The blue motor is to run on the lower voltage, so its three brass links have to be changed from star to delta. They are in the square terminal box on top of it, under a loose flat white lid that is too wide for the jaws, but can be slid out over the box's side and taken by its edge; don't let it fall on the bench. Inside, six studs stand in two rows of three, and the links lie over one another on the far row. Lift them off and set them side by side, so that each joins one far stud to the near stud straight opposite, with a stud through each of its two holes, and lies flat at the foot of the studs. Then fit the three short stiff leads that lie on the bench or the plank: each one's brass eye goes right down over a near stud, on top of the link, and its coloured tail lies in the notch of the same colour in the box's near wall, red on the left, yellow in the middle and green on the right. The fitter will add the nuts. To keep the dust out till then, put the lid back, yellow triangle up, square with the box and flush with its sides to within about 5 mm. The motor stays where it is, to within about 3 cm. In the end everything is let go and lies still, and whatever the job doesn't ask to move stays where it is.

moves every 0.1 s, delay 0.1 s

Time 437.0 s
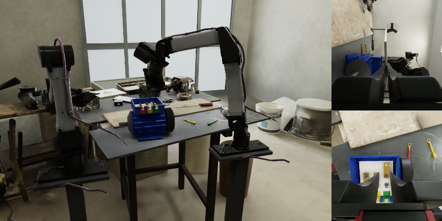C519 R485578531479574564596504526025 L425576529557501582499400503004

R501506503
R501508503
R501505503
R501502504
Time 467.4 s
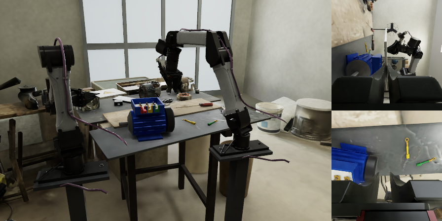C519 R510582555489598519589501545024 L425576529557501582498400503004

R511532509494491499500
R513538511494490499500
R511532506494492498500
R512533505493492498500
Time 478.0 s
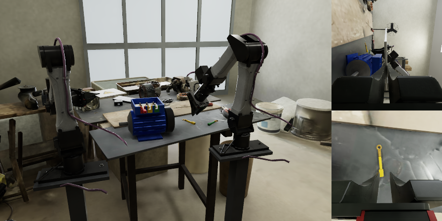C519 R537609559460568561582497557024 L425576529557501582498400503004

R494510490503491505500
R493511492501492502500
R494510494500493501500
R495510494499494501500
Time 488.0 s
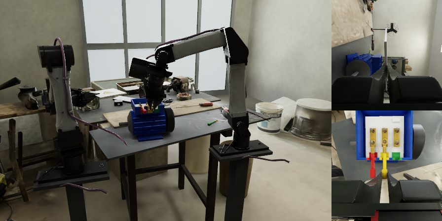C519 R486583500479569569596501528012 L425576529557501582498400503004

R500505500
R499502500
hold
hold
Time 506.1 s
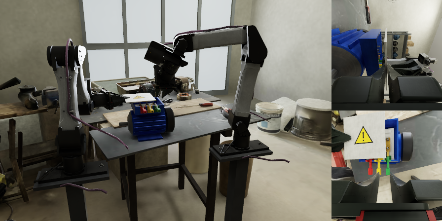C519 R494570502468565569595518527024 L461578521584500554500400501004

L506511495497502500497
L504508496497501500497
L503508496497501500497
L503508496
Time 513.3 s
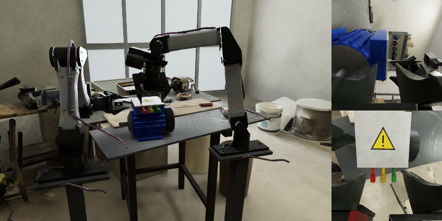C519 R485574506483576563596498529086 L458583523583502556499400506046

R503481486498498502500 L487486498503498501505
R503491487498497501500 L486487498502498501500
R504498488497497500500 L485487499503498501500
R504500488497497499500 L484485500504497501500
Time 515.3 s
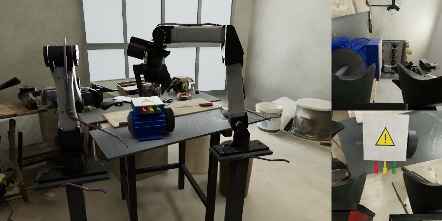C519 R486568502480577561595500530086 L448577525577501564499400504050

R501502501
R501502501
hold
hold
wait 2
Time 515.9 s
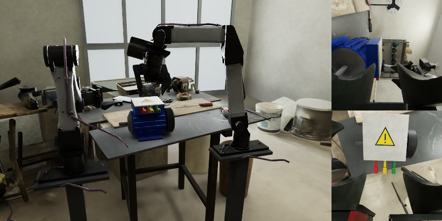C519 R486569502480577561595500530086 L448576524577501563499400503050

hold
hold
hold
hold
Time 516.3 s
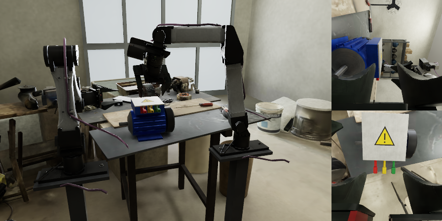C519 R486569502481577561595500530086 L448576524577501563499400503050

hold
hold
hold
hold
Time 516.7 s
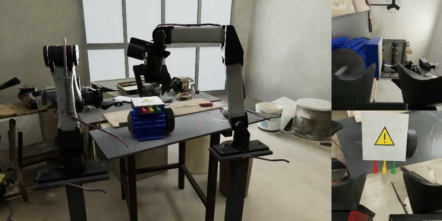C519 R486569502481577561595500530086 L448576524577501563499400503050

hold
hold
hold
hold
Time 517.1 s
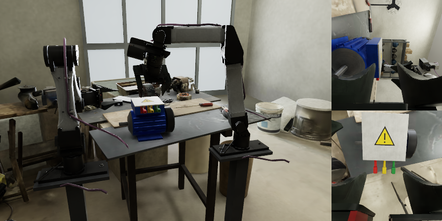C519 R486569502481577561595500530086 L448576524577501563499400503050

done
